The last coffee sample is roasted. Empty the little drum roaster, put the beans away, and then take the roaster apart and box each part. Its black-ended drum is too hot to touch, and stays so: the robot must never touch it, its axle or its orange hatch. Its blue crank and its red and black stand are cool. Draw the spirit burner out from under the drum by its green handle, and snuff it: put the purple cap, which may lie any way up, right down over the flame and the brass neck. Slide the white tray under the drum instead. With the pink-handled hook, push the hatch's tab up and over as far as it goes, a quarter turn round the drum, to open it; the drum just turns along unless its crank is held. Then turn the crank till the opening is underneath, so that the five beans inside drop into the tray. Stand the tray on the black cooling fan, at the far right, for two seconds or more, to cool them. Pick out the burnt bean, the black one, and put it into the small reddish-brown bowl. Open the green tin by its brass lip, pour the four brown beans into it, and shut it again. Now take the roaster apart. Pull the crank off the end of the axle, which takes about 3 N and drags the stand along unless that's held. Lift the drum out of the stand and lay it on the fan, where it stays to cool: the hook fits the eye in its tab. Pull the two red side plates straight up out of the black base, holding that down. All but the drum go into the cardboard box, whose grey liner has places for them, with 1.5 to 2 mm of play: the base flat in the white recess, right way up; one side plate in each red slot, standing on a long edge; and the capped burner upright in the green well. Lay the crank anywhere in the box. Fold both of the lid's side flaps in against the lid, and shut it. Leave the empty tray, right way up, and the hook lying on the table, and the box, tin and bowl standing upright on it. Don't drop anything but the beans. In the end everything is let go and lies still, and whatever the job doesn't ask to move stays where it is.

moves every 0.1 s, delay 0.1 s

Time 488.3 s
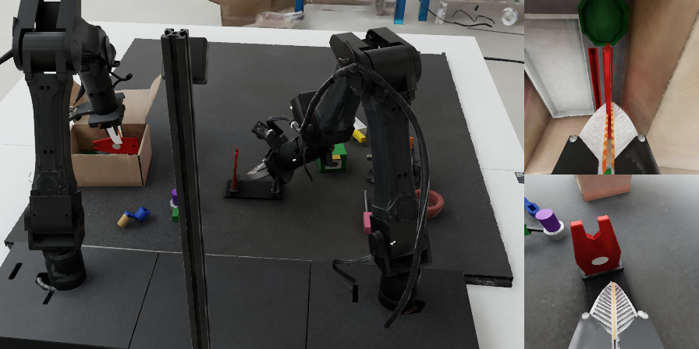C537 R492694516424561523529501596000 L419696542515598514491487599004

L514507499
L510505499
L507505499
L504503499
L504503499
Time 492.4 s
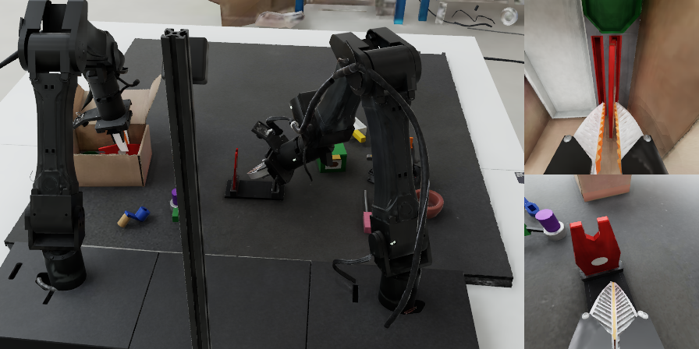C537 R492694516424561523529501596000 L422698541516598511492490599011

L500499502
hold
hold
hold
hold
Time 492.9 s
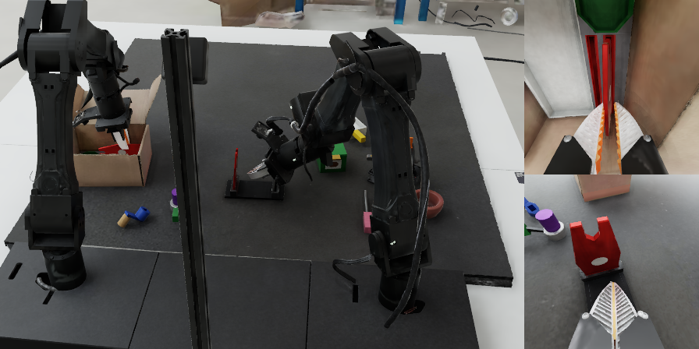C537 R492694516424561523529501596000 L422697542516598512492489599011

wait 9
R497503499499499503500 L500481501501500500500
R493506499499498505500 L500461501503500500500
R492510500499497506500 L500445497502500501500
R492516501499498506500 L501436493
R497523501498500502500 L502444485503505507515
R501525501498502499500 L503458474504509513515
R505527492494503497500 L511472473512515522509
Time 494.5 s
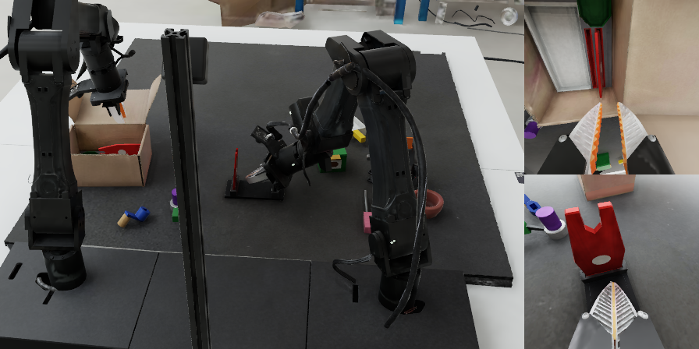C537 R491697516422559520527503596000 L422676542513596523495478597025

R510532484491503495500 L518481478520519528500
R510531484491503495500 L525485480526521532500
R511532484491503494500 L527482486531521533500
R508527490494503495500 L528480488533520533500
R506521496496504496500 L530477490534519532500
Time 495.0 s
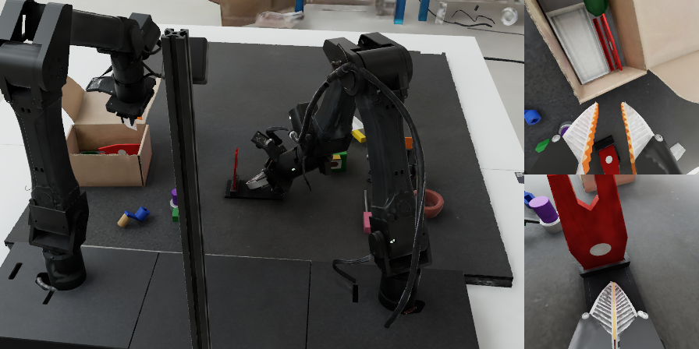C537 R491700515423560520528504596000 L435671526493589544535461585025

R506522496496504496500 L532478491535518531500
R506522496496504496500 L534479490536518531500
R507522496496504496500 L537487490535518531500
R507522496496503496500 L540493490534518531500
R506522496496503496500 L542496491534517528500
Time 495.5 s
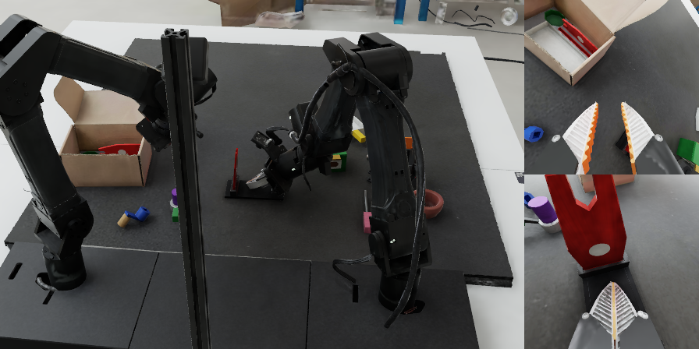C537 R491700516422560520528503596000 L453670516488564576575456549025

R506521494495503496500 L544500491533516526500
R507520492494503496500 L541505492531514522500
R508519491493503496500 L540506493529512519500
R509519489493502495500 L536508494525510515500
R508519488492502495500 L533508494523509512500
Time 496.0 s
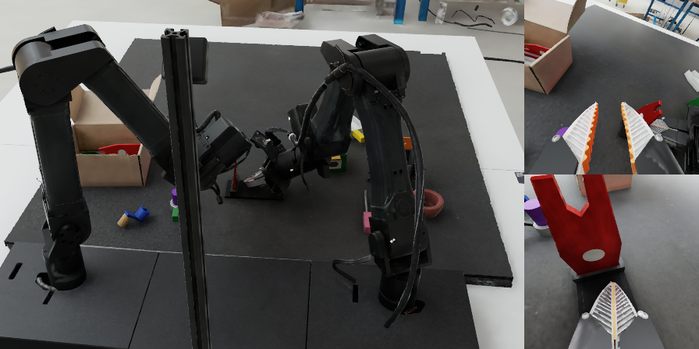C537 R490700517422558523528501596000 L470677510497536593596474513025

R508519488492502495500 L528508495519508509500
R508519488492502495500 L524509495516507508500
R509519488492502495500 L521507496514506506500
R509519488492502495500 L518507496512506505500
R509519488492502495500 L516505497510504503500
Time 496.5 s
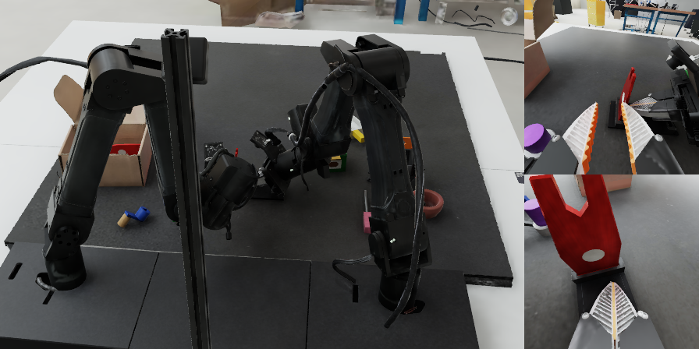C537 R490700518422558523528501596000 L480684507507522597599487495025

R508519488492502495500 L516502498509503501500
R508519488492502495500 L511507498505503503500
R508519488492502495500 L508514498501503506500
R508519488492502495500 L505512498500501505500
R508519488492502495500 L505510499500501503500
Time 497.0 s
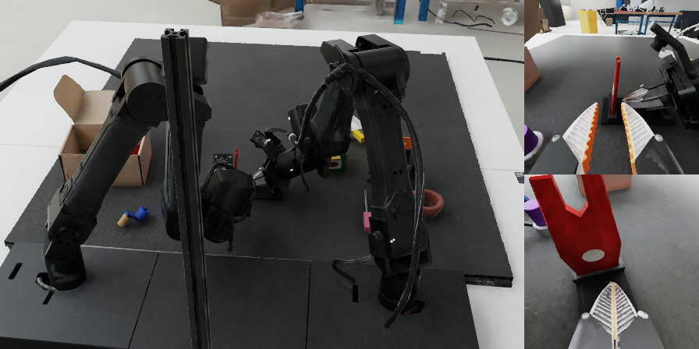C537 R490700518422558523528501596000 L483687506511519598599493490025

R509519488492502495500 L505509499
R509519488492502495500 L505509499
R509519488492502495500 L505508499
R508519488492502495500 L505508499
R508519488492502495500 L504506499
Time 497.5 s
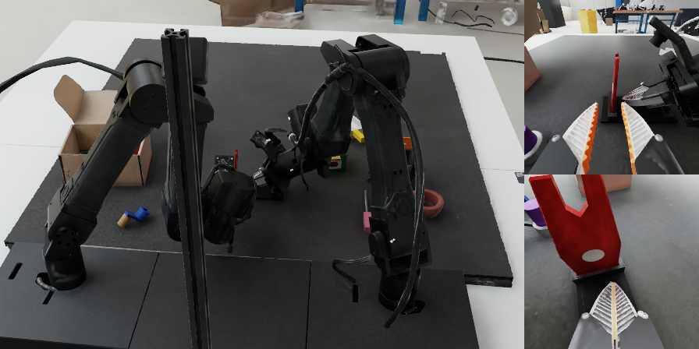C537 R490700518422558523528501596000 L483688506511520597599495490025

R508519488492502495500 L503502499
R509519488492502495500 L502499500
R508519488492502495500 L501498500
R508519488492502495500
R508519488492502495500
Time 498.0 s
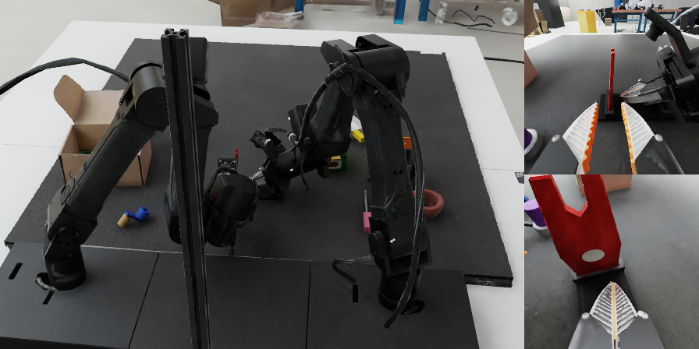C537 R490700518422558523528501596000 L484689506512519597599494489025

R509519488492502495500
R509519488492502495500
R508519488492502495500 L500503509
R508519487492501495500 L500505519499501499500
R508519488492501495500 L502507527
R509519488492502495500 L503505533500502498500
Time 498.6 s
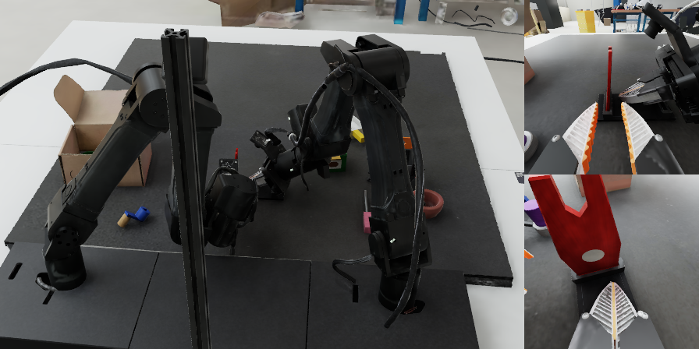C537 R490700518422558523529501596000 L484690509512520597599495489025

R508519488492501495500 L503505527501501499500
R508519488492501495500 L502505519501500500500
R508519487492501495500 L501503510
R508519487492501495500 L500500507
R508519487492501495500 L499499506
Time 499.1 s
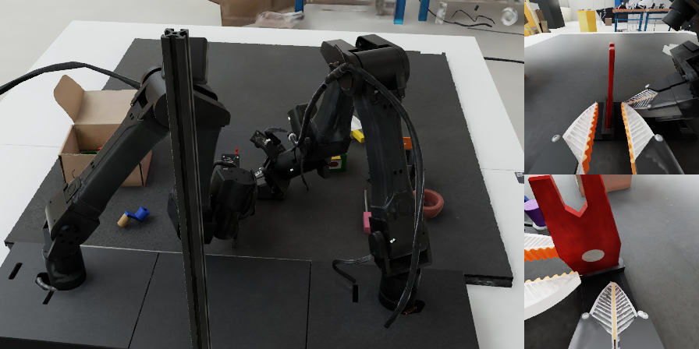C537 R490700518422558523529501596000 L485692515511519598599495490025

R508519487492501495500 L498500505
R508519488492501495500 L498500505
R508519488492501495500 L498500505
R508519487492501495500 L498500505
R508519487492501495500 L499500503
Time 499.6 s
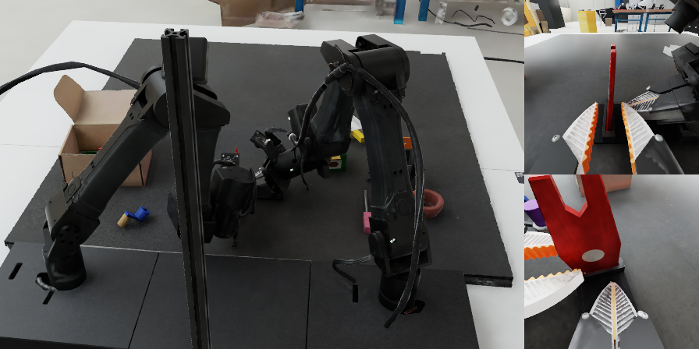C537 R490700518422558523529501596000 L484692516511519598599495490025

R508519487492501495500
R508519488492501495500
R508519488492501495500
R508519487492501495500 L500500500500500500474
R508519487492501495500 L500500500500500500474
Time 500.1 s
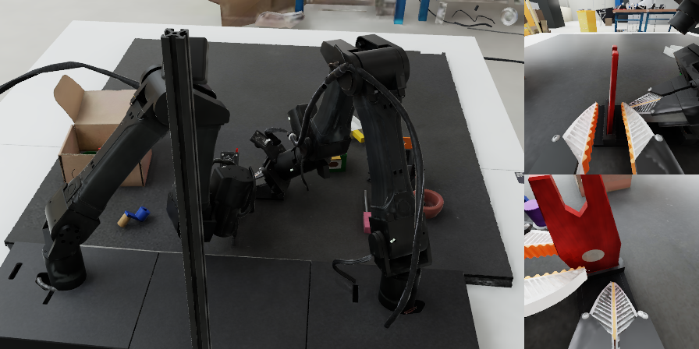C537 R490700518422558523529501596000 L484692517511519598599494490010

R508519487492501495500 L500500500500500500490
R508519487492501495500
R508519488492501495500
R508519487492501495500
R508519487492501495500 L498492499500500501497
R508519487492501495500 L496484498499500502497
R508519487492501495500 L495479498499500503497
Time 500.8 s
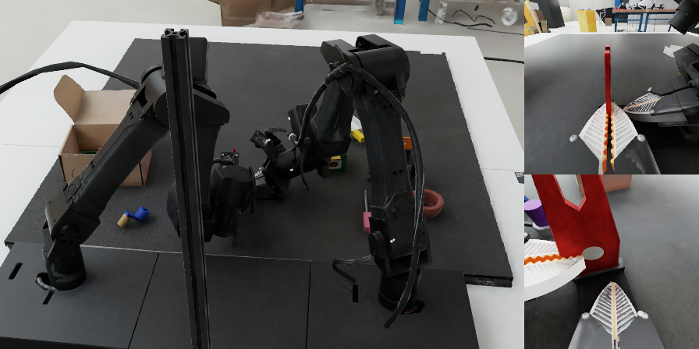C537 R490700518422558523529501596000 L484692517511519597599495490004

R508519487492501495500 L495475498499500503497
R508519487492502495500 L497474499501499500497
R509519488492502494500 L500474501502498497497
R509519488492502494500 L500482500502498498497
R509519488492502495500 L499488500
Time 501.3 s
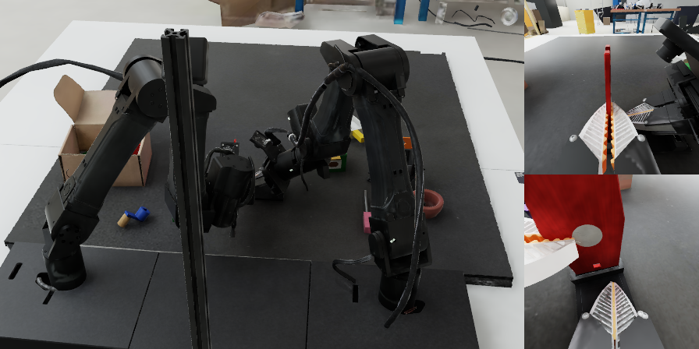C537 R490700518421557523528501596000 L485687517513520597599495488004

R509519488492502495500 L498489500
R509519488492502495500 L498489500
R509519488492502495500 L498489499
R509519488492502495500 L498489500
R509519488492502495500 L498491499
R509519488492502495500 L498494499
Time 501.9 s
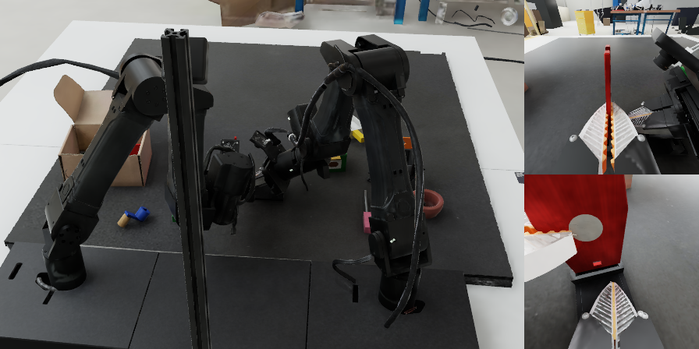C537 R490700518421557523528501596000 L485684517513519597599494488004

R509519488492502494500 L497499499
R509519488492502495500 L498501499
R509519488492502495500
R509519488492502495500
R509519488492502494500
